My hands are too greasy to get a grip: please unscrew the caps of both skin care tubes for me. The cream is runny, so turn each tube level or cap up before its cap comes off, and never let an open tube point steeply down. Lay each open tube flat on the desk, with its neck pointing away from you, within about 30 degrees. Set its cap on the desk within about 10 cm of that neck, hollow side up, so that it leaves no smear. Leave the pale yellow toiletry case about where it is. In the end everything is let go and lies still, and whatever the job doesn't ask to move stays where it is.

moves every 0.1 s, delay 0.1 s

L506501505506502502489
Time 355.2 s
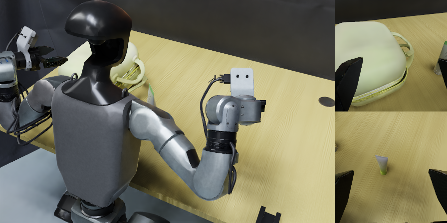C541 R542637416506559581600501491082e523633356 L419639480573523564567495426081e394660430

L513501509513503504489
L530501516528508510494
L542501521539511516500
L554499517547516521500e529524494
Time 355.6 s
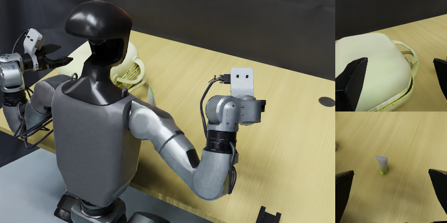C541 R542637416506559581600501491082e523633356 L425639484576513564562514423071e399665431

L559497510550518524500e523516498
L561496499550521524500
L560497493550521524500
L558501486549522525500
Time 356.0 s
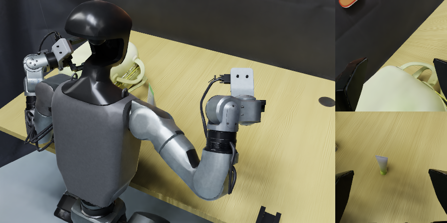C541 R542637416506559581600501491082e523633356 L444639487586501551536569437071e408672432

L556506481548523525500
L551512477547524525500e504495523
L548515475547524525500e500491526
L543520474546525525500
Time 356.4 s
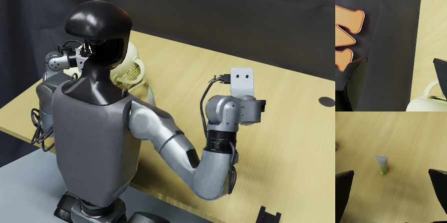C541 R542637416506559581600501491082e523633356 L461640483595504530503597475071e413673438

L539522474545526525500
L532529476544526527500
L527533478543525529500
L520537485542524531500
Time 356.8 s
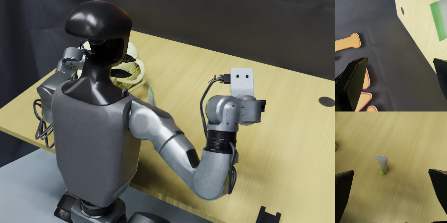C541 R542637416506559581600501491082e523633356 L476649473596529506472587540071e414668451

L516538490541523532500
L509538497539522533500e505471531
L505538501538521533500e506468529
L500533503532517530500
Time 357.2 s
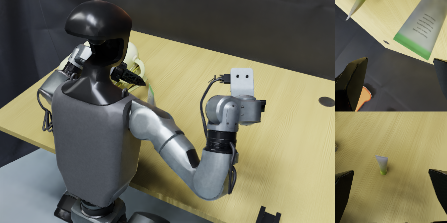C541 R542637416506559581600501491082e523633356 L481661471578562503463542583071e418660461

L499527501526514525500
L497517501518509517500
L498510501513506511500
L499502502507503505500e498487506
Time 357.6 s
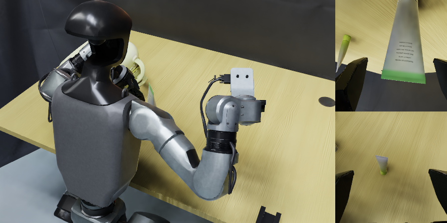C541 R542637416506559581600501491082e523633356 L480671471559580512471508595071e419652467

L501497502504501501500e497489504
L503495503503500499500
L505494501502501498500
L504494502502501498500
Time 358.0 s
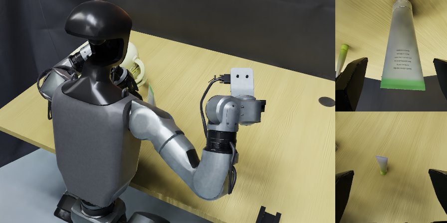C541 R542637416506559581600501491082e523633356 L479673471555582514472503596071e418650468

L503494502502500498500
L502495502
L502496502
L501497501
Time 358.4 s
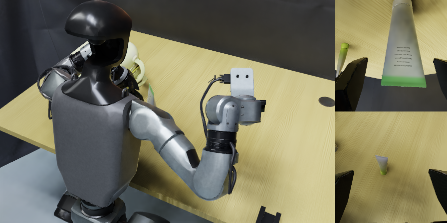C541 R542637416506559581600501491082e523633356 L479672471556582514472502596071e419650468

hold
hold
hold
hold
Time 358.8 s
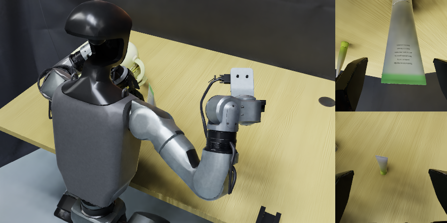C541 R542637416506559581600501491082e523633356 L480671471556581515472502596071e419650468

L502504501
L504507502
L509517506501500499500
L512525509
L514528511e516523489
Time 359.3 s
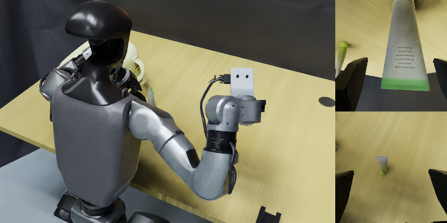C541 R542637416506559581600501491082e523633356 L482674471558580514473503596071e421653467

L512528514e511515491
L509525512503499501500
L508521508
L505514506
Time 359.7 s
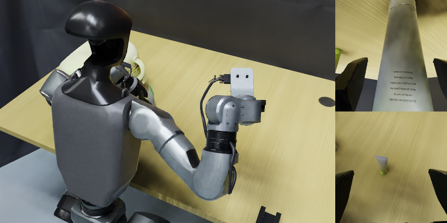C541 R542637416506559581600501491082e523633356 L487683474558580514473503596071e426660464

L503509504e494495504
L501506500e493493505
L502504497
L503502495499502500460
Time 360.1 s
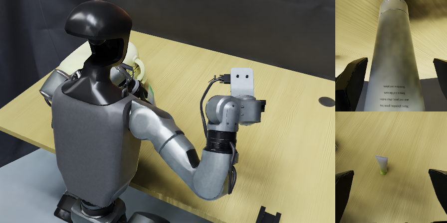C541 R542637416506559581600501491082e523633356 L488686476557580517471500596071e425660464

L501502497499502501460
L500502498500501501460
L500502498500501501460
L499502499500501501460
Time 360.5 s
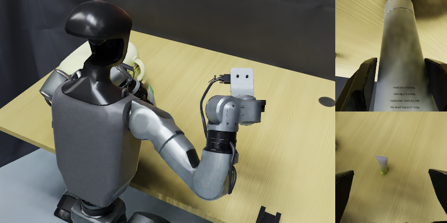C541 R542637416506559581600501491082e523633356 L488686476558580516472501596050e425659464

L499501499500501501460
L499501498
hold
hold
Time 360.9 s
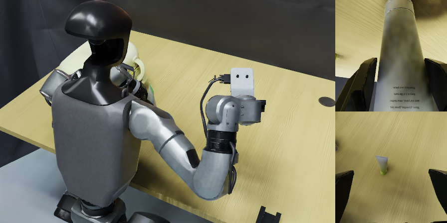C541 R542637416506559581600501491082e523633356 L488686476558580516473501596050e425659464

hold
R501500505501499496480 L500490499
R501499510502497492480 L500480499
R502499521504494482490 L503457500496498498490
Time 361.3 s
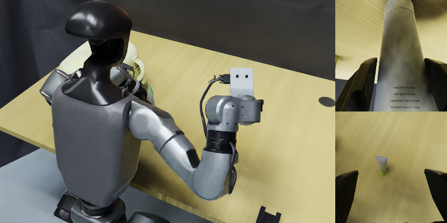C541 R543637417507558581600499492068e523634356 L488685475556581515474500597050e426657465

R503499530505492475500 L505439501493495496490e497447526
R504498536506491469500e501508502 L511441499479487495490e498445523
R505498537506491467500e499504500 L517452495465481494490
R504496536507490466500 L523463496453475493490
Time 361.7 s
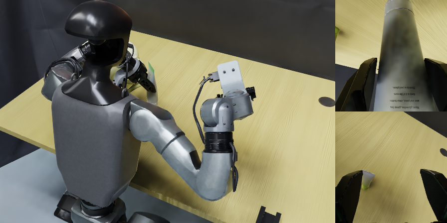C541 R543636428515549586595470501062e524637358 L490666476558581512467511594050e426643472

R505494536508489465500 L523465502450471493490
R506493533508489465500 L524466503449469492490
R506494532508489465500 L526466502449468491490
R504494529508489465500 L526467500449469491490
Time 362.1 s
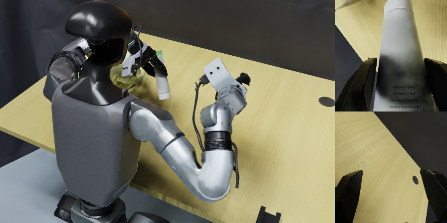C541 R545635440520534592575435508062e524639359 L497656476564576487442559557050e429637474

R501496527507489464500 L525467499449469491490
R495496524507489464500 L523470498449469491490
R491497522508489464500 L522469497450469490490e500518496
R486496518508489465500 L521472495451469489490e501521494
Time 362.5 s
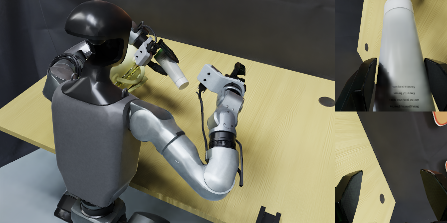C541 R546634449519517597542409508062e526639361 L506648475577557473438578489050e429640473

R482496516507488465500e505493504 L519474494451468489490
R479495512507488465500e505493504 L517477494452468491490
R478495510508488465500 L515482492452469492490
R479495508508489466500 L513487492453470492490
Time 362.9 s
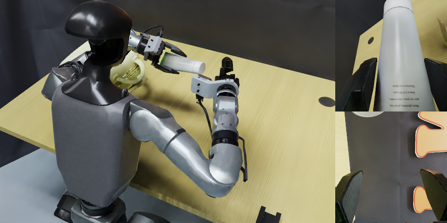C541 R540633454509503600501400503062e527637362 L513643471592532478462557427050e432649470

R480494507508489466500 L511491492455470493490
R483495505507491471500 L507493495462474495490
R486496504506492475500 L504496498469478497490
R490496503504494482500 L501498502479484498490
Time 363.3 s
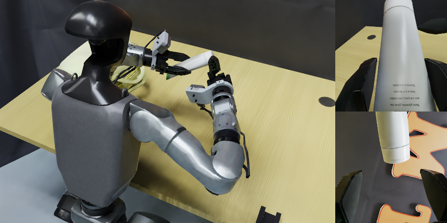C541 R534633456496493600465406492062e529637364 L518640466598517496494510401051e442659463

R493496502503496488500 L500499503487489499490
R496495501503498494500 L499498502495495499490
R497495501502499497500 L499498501
R498495501 L500497499
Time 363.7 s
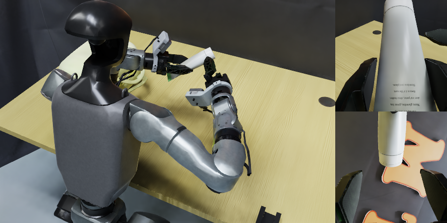C541 R532633457491492599455412489062e529636364 L518640467598516506507494400051e449662457

R499495500 L500497499
R499495500 L500497499
R499495500 L500497499
R499496500 L500497499
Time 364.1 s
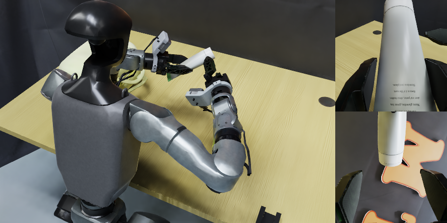C541 R532633457491492599454412489062e529636365 L518640467598516507507494400051e449663457

R499497500 L500498499
R499498500
hold
hold
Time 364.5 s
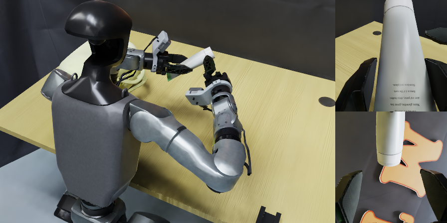C541 R532632457491491599454412488062e530636365 L518640467599516506507494400051e449663457

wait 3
R500500505
R499500509
R499503519497500500500
R499505527495501500500
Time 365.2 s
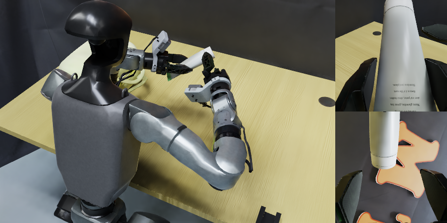C541 R531630459489489599452413486062e531636367 L518640467599515506507495400051e449663457

R500506528495502501500
R502510524496502503500
R503512516496502503500
R502510511496501502500
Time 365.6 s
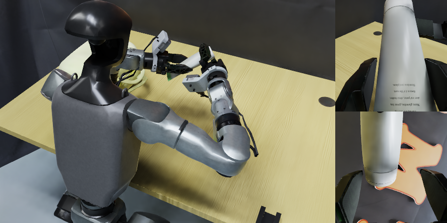C541 R530628468489491599451414487062e535637375 L518640467599515507508495400051e449662457

R502508505497501501500
R501505503
R501504501499500500460
R501502501499500500460
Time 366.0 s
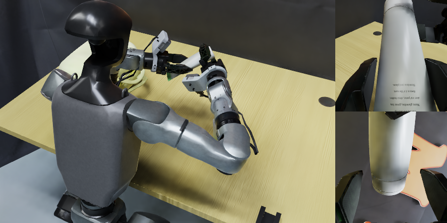C541 R530630470490493599453412489055e536638378 L518640467599515507508495400051e449662457

R501502501499500500460
R499501500500500500464
R499501500500500500464
R499500500500500500464
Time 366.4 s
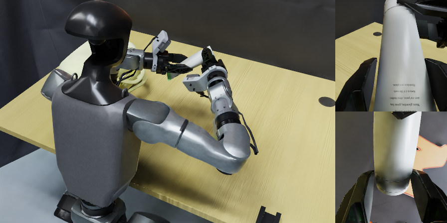C541 R531631471491494599453412490037e536638378 L518639467599515507508495400051e449662457

hold
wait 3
R499500500501499500490 L500501500497501500490
R499500500502498500490 L500501500495503500490
R499499500506496500490 L500500499488507499490
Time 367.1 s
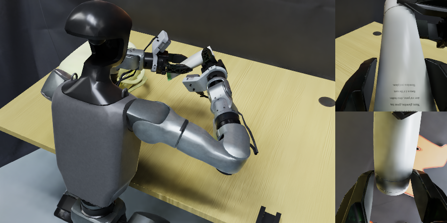C541 R531631471491494599453412490037e535638378 L518640467599515506507493400051e449662457

R499498500510495501490 L500499499482510498490
R499498500511494501490 L500499499479512498490
R499498500511494500490 L500499498478512498490e495496507
R499498499511493500490 L500500498478512498490e494496508
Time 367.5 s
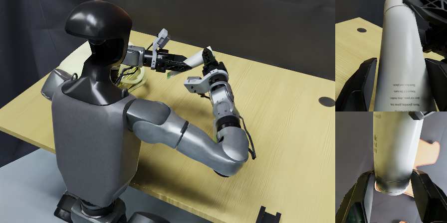C541 R531631471486483598455413479037e535641379 L519639467599513492496473404051e450662457

R498498499511493501490 L500499495478513498490
R498497499511493501490 L500499497479513498490
R498497499511493501490 L499499497479513498490
R498498499511493500490 L499499497478513498490
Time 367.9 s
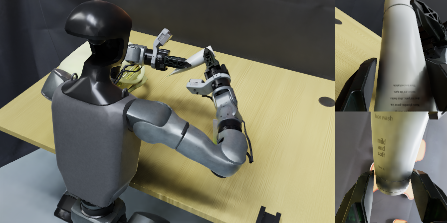C541 R531630471480470593458416464037e534644381 L519639466597506475482449416051e449660459

R498498499511493501490 L499499497478513498490
R499498499511493501490 L499499497479513498490e494494508
R500498499510493501490 L499499497479513498490e494493509
R501497499508495501490 L499498498484509498490
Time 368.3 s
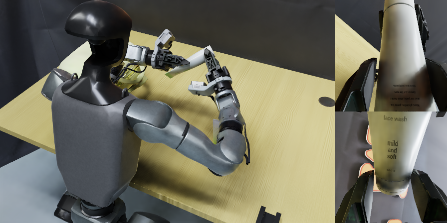C541 R530630470473458587462422451037e534647384 L518638465592494461468430436051e449659461

R502498499506497501490 L500500498488506499490
R500498500504498500490 L499500499495504500490
R499498500
R499498500
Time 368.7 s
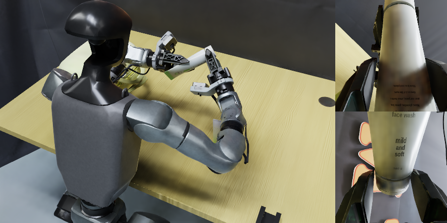C541 R531630470470453583464424445037e534648386 L518638465589486456463423448051e448658462

R499498500
R499498500
R499498500
hold
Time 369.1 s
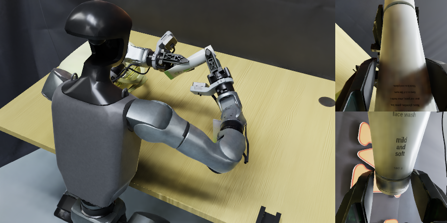C541 R531630470470453583464425445037e534648387 L518638465589487456463423449051e448657463

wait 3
R501498500 L499501499
R502498500
R505497500 L497502500
R508496500 L495504500
R510495500 L494504499
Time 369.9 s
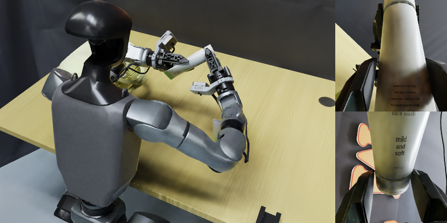C541 R531629471469453582465425444037e534648387 L518638465589487456462423448051e448657463

R510494500 L495503499
R506499505496501507490 L494509505502496503490e488505501
R502504509493500513490 L494514511504491506490e485506501
R495516520484500527490 L489523523510481511490
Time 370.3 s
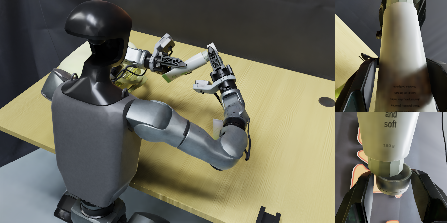C541 R532628472470453583468423445037e534648388 L516642465590492457468423446051e445659462

R490525529476499537490 L486529530514475515490
R484534533471498545490 L480537536518469520490
R483540533469497547490 L476538536519467521490
R480547530468497549490 L472539531520466521490
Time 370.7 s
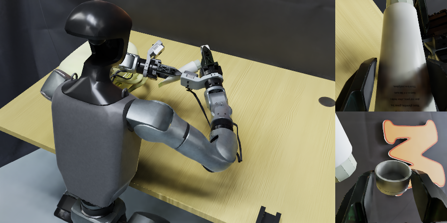C541 R527636481486467593507405468037e531654392 L511657475597520487505431428051e438664459

R478553527467497548490 L470539525521466521490e481522474
R474560522467496548490 L468541521522465522490e482522468
R472565519467496548490 L467542517522466522490
R469572515467496548490 L466542510521466521490
